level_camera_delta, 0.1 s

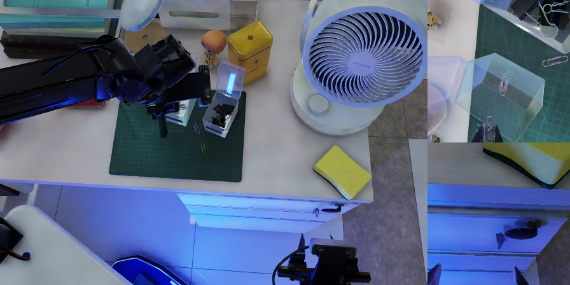R 174 748 59, 6 50 87, 100 2 -7, 53. L -121 639 335, 11 92 37, 8 36 -93, 6. Camera 735, -4 94 34, 100 5 0

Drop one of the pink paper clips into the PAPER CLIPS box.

R500500500500500500501 L505521509507518506494
